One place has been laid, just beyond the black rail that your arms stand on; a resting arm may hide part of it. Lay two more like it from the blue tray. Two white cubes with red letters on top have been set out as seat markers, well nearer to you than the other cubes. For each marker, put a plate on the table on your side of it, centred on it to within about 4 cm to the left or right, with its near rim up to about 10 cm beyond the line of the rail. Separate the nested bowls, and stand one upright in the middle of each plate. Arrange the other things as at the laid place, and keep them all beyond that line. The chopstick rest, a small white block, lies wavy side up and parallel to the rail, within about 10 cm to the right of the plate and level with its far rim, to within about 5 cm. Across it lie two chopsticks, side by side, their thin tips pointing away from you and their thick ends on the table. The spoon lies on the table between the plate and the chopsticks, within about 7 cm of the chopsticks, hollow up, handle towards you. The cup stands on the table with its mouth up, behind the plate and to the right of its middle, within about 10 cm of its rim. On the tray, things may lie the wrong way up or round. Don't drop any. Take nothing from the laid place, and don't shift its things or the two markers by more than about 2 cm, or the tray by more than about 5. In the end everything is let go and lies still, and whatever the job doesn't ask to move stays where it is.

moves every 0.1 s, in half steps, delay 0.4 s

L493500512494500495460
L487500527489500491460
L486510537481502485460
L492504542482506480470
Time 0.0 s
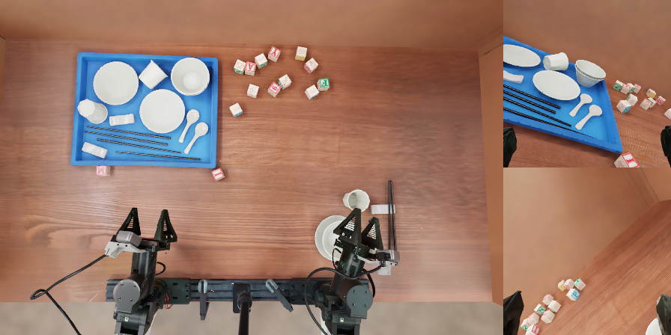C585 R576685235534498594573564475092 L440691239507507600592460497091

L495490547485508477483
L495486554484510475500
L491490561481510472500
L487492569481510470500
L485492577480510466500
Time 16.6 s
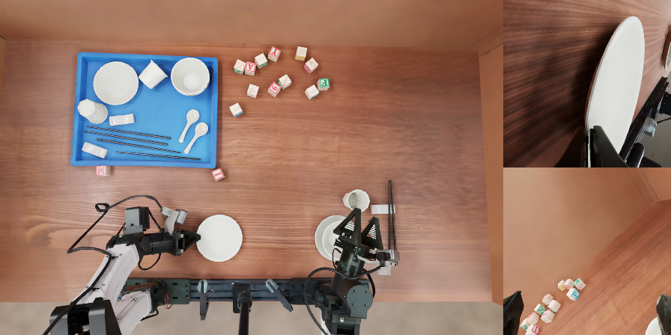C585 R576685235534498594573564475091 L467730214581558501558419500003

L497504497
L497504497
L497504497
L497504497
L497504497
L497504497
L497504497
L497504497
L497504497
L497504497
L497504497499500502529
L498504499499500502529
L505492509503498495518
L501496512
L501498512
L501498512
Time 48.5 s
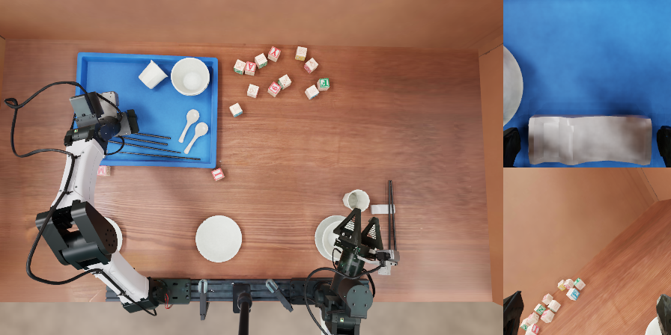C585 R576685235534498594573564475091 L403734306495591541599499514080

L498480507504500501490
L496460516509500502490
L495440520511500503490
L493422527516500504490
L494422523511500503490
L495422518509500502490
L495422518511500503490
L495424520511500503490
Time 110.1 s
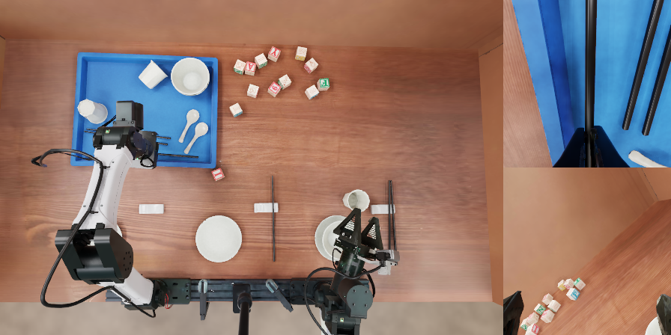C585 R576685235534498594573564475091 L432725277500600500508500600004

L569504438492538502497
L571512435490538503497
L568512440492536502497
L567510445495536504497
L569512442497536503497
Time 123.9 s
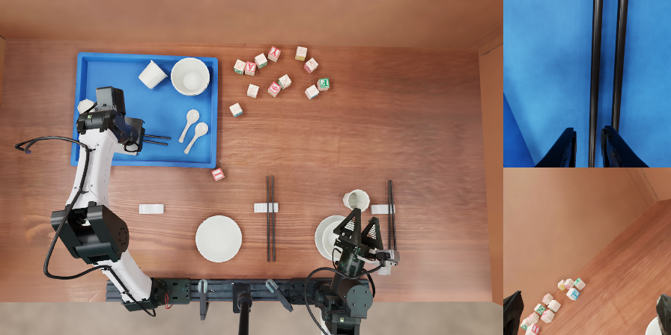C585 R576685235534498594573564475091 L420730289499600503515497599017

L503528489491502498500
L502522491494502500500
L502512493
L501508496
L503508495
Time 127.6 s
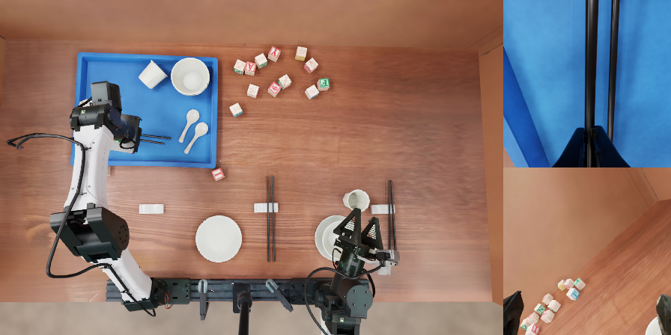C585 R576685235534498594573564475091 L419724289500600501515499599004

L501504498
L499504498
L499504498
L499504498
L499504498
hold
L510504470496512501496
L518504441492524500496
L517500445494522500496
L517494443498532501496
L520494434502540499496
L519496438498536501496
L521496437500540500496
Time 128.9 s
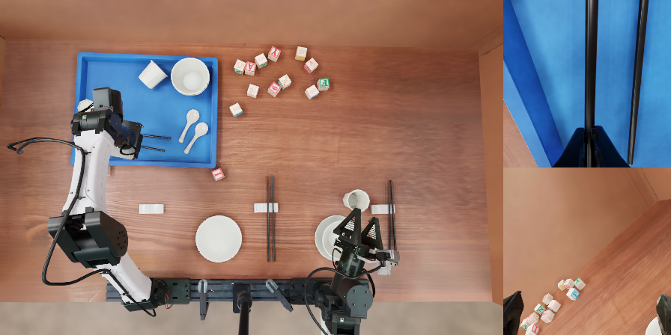C585 R576685235534498594573564475091 L420725282501600497520503598004

L523502431500546500496
L521504436498540501496
L521502436500542500496
L521504429500546500496
L518506434498540501496
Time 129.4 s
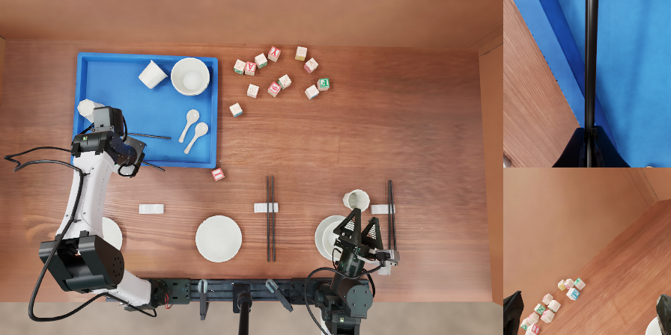C585 R576685235534498594573564475091 L422723270501600498539501592004

L519506436500542500496
L520508427500546500496
L519508436498540501496
L519506436498542501496
L519510430498546501496
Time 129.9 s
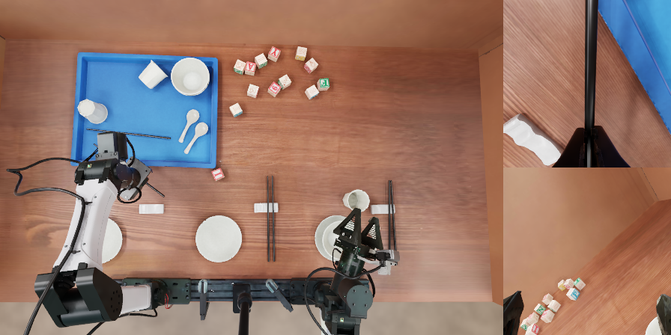C585 R576685235534498594573564475091 L425722257501600499561500580004

L518512434498538501496
L517510437500542500496
L518512428498546501496
L517512437496540501496
L516514435498542501496
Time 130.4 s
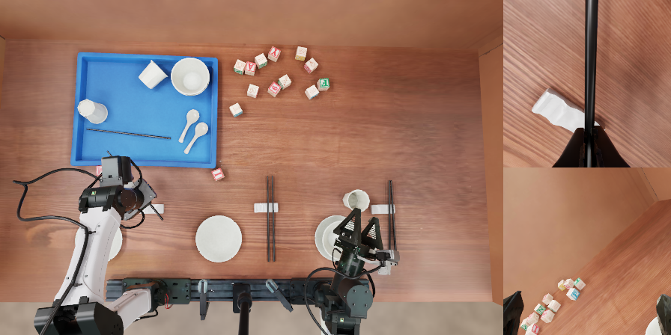C585 R576685235534498594573564475091 L428722243501600500578500562004

L517518424496546501496
L516518433496538501496
L516520433498542501496
L517526422496546501496
L514524433494538502496
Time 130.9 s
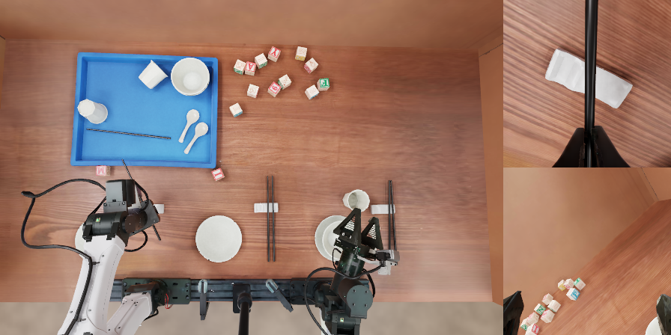C585 R576685235534498594573564475091 L430722230501600501591499542004

L510532443494538502496
L509542445492538502496
L510544447494536502496
L506542465494526500496
L503540476492516500496
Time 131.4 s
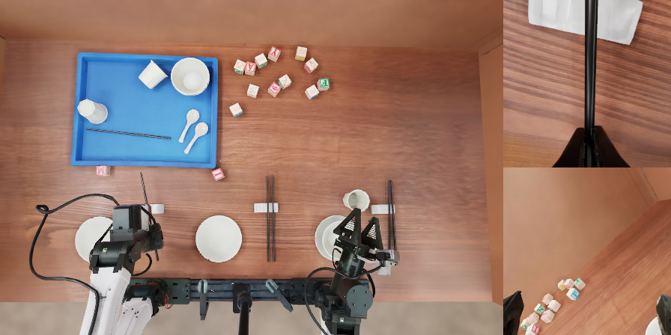C585 R576685235534498594573564475091 L433724218501600504598498519004

L502540479490510501496
L501536477488508501496
L502526485490504501496
L501518496494502502496
L500514500498502501496
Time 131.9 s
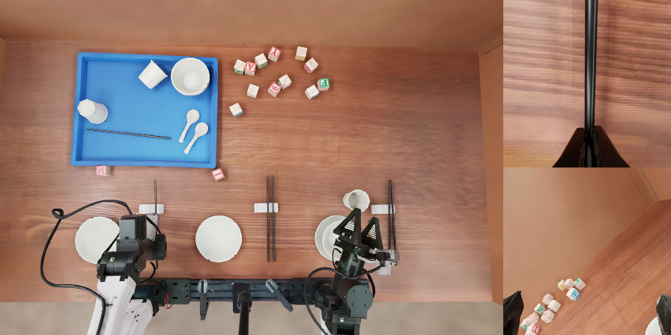C585 R576685235534498594573564475091 L434731212501600503600499503004

L499512502501502502496
L499512502501500502496
L499512498
L500512492
L499512490494500500496
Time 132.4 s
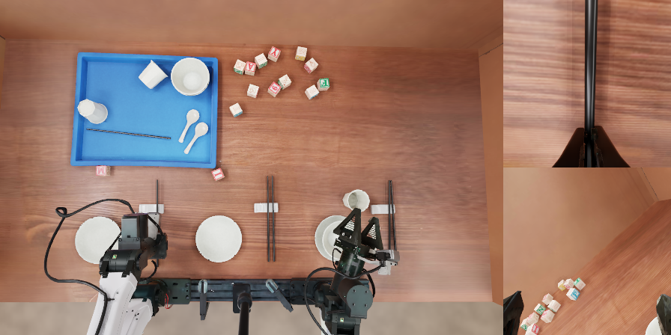C585 R576685235534498594573564475091 L434733213501600504600499502004

L499512490494500500496
L499512490494500502496
L501512489494502502496
L499512490494500502496
L499510490
L501506496
L501502496
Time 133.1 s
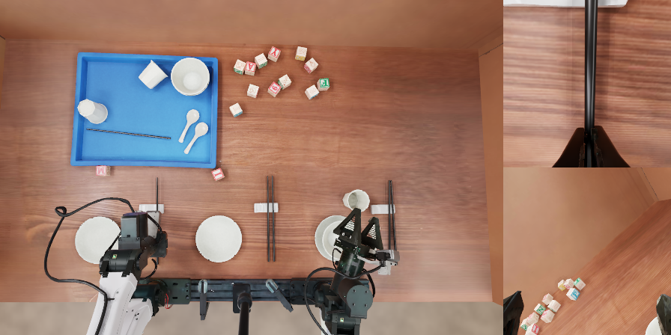C585 R576685235534498594573564475091 L434733214501600506600499501004

L501502496
L501502496
L501502496
L501502496
L501502498
hold
L501502496
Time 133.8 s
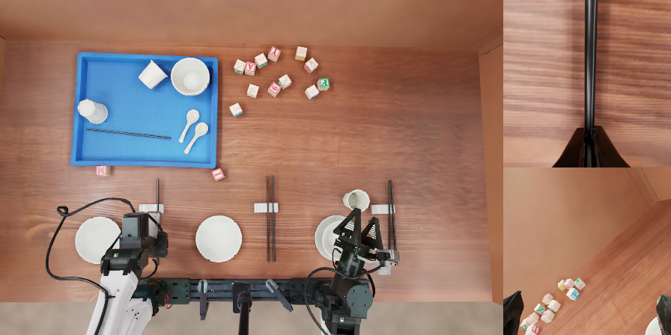C585 R576685235534498594573564475091 L434734213501600505600499501004

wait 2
L499502498498500499514
L501502498498500499506
hold
L498494507
L498494507
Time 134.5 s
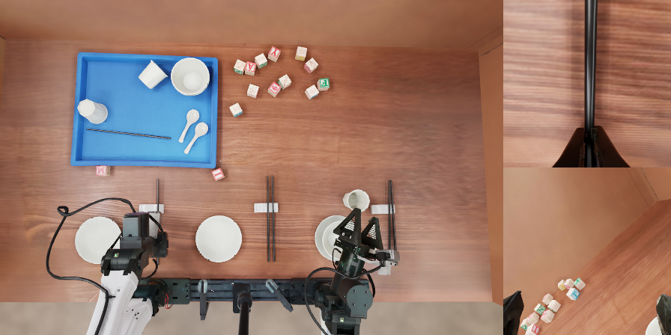C585 R576685235534498594573564475091 L434734213500600504600499502006

L498494507
L498494509
L498482521511500501500
L498468534515500502500
L498444536517500501500
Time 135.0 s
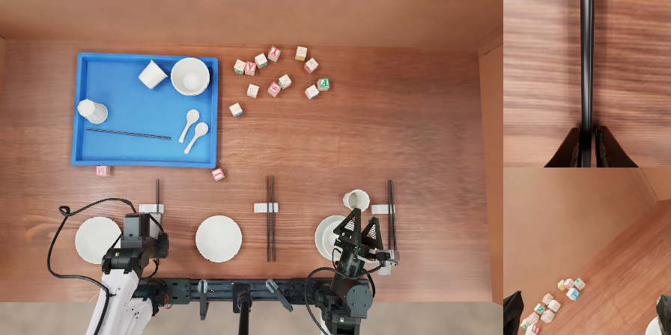C585 R576685235534498594573564475091 L434735212501600502600499501010

L498426536516498499500
L493414542515482500500
L490408545513466500500
L483416563513454502500
L476424580513446502500
L470444588511444503500
L468456589509444504500
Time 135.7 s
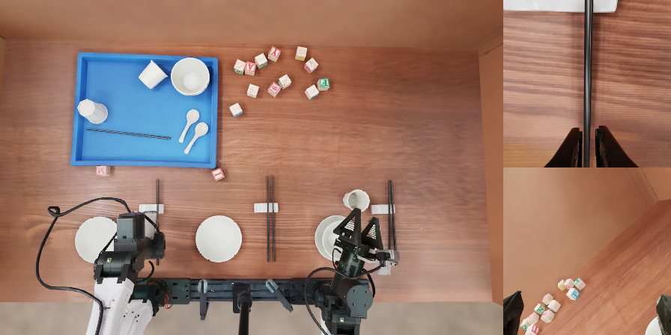C585 R576685235534498594573564475091 L434725215501600506600499504010

L474470568507456504500
L471474573507456504500
L468476582509454504500
L470480575509458504500
L469482578512456505500
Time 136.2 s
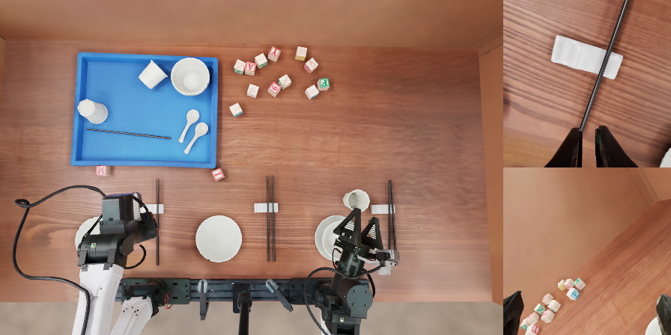C585 R576685235534498594573564475091 L431713229498600510595498532010

L468484584512454505500
L469484578512460505500
L469486578510458505500
L467486585510454505500
L468488576510458505500
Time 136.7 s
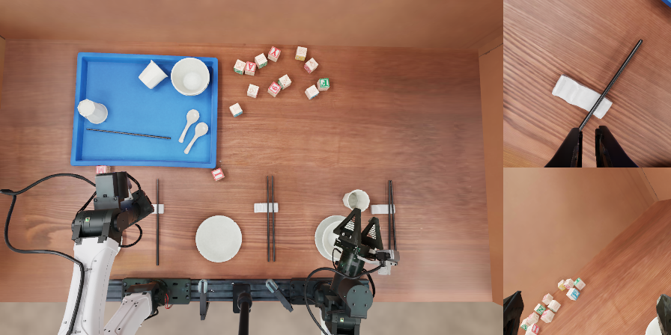C585 R576685235534498594573564475091 L427711242495599511584498554010

L466490577510456505500
L464488584510454505500
L466488577510460505500
L468492574508458506500
L467492579508454506500
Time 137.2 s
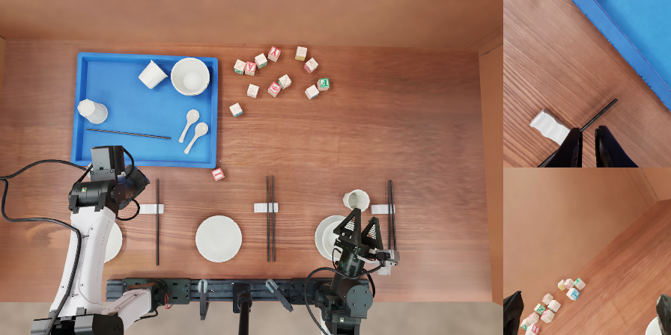C585 R576685235534498594573564475091 L424711256492599512570497571010

L469494572508458506500
L468498574510456505500
L467498579507454504500
L468498570507458504500
L468506568508458506500
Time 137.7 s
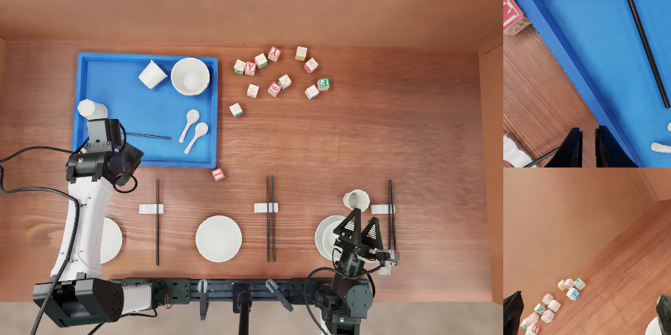C585 R576685235534498594573564475091 L420711272487598514552494585010

L469508563508458506500
L469510563508460506500
L472518548506466505500
L475522536504472505500
L479522527504476505500
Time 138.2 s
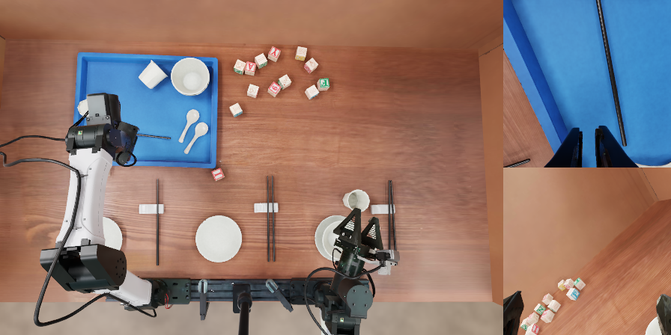C585 R576685235534498594573564475091 L417712285484598514531492595010

L479518521504480505500
L481514514501486504500
L483514511499490504500
L484514509499492504500
L483518507497494505500
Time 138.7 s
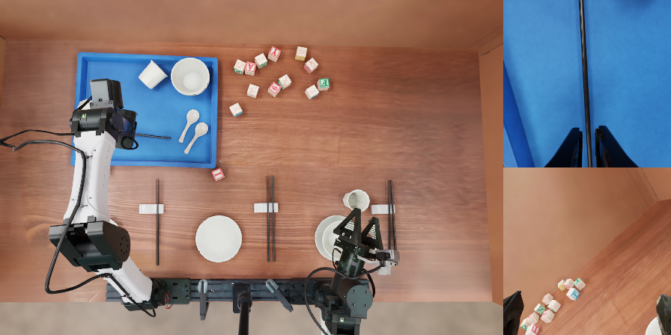C585 R576685235534498594573564475091 L415716293481597512515491598010

L483518505497494505500
L483512507499494504500
L483506507499494504500
L483502507501496504500
L484502509502496506500
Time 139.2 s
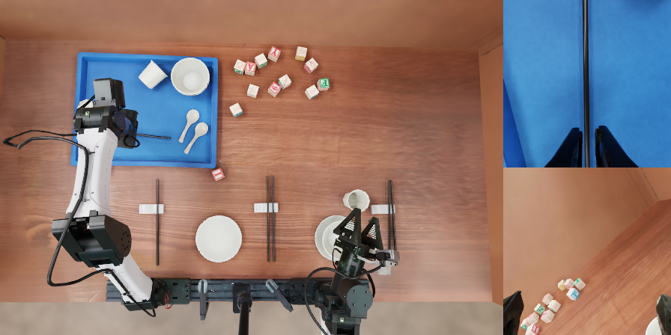C585 R576685235534498594573564475091 L415719293481598510512492599010

L483502507501496504500
L485502505499496504500
L487502506
L491500505
L496500501
hold
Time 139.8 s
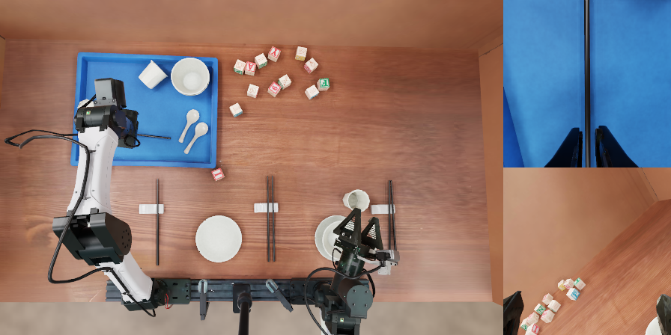C585 R576685235534498594573564475091 L414720294481598510512493599010

hold
hold
hold
L498522499496500499508
L495542497494500500508
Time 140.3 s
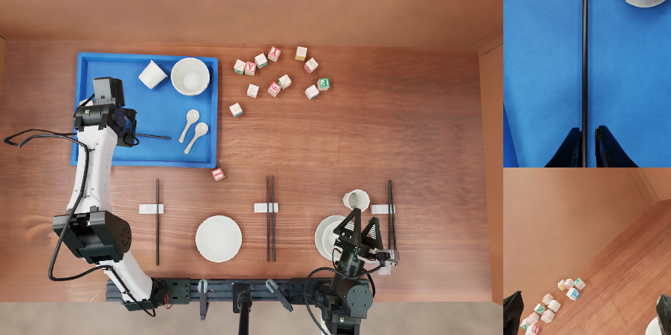C585 R576685235534498594573564475091 L413721294479597510511493599010

L494544495491500498500
L496542493491500498500
L499536496494500500500
L499532498
L500530500498502499500
L501526498
L502526493
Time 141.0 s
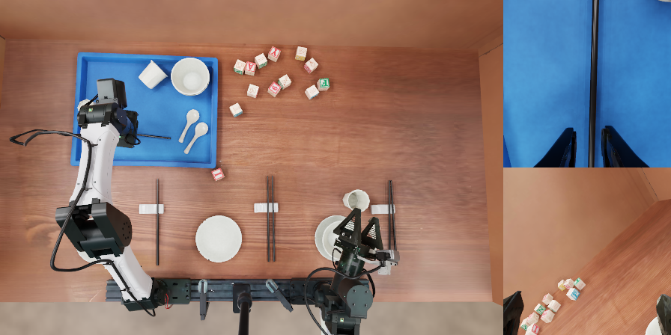C585 R576685235534498594573564475091 L412727293479598504510498600017

L503526495496502499500
L504528493494502500500
L504532491493502498500
L502526493
L503514495
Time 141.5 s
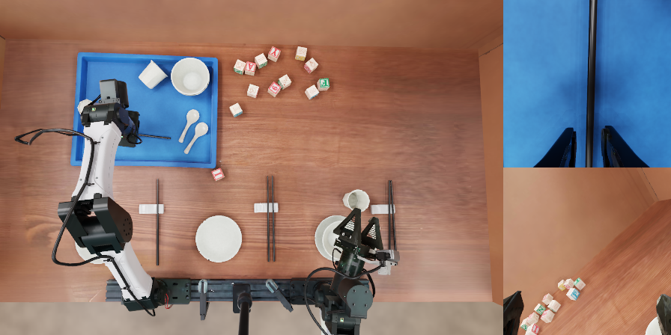C585 R576685235534498594573564475091 L412731294479598504509498600017

L503510497
L503510497
L503508497
L503510497
L503508495
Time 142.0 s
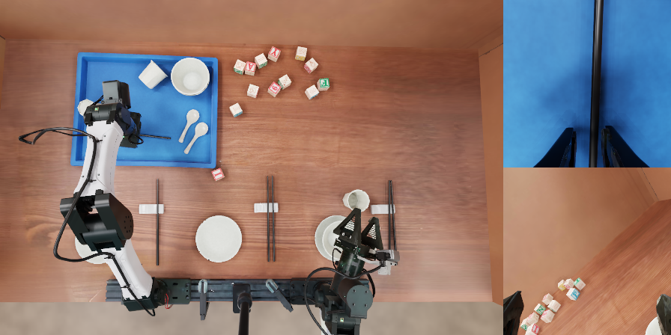C585 R576685235534498594573564475091 L412734294479598502509500600017

L505508494
L504508493
L504508493
L504508493
L504506493
L504506493
L504506493
L502504493498500499483
L504502493498500499483
L503482497500500500500
L504462501502500499500
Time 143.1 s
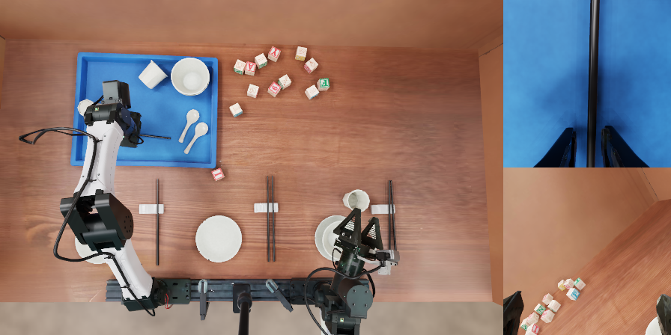C585 R576685235534498594573564475091 L411734294479598502510500600017

L502442501
L502422501500500500497
L501424516508500500497
L499434534517498501497
L501452525515498500497
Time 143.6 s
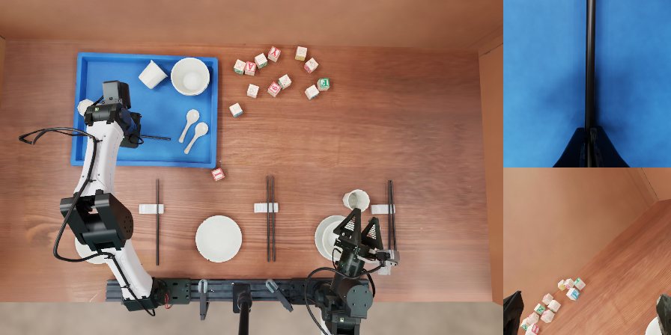C585 R576685235534498594573564475091 L411734293479598500510502599004

L501454525513498500497
L501454525513498500497
L499454525515498502497
L501466518511500501497
L501472510508500500497
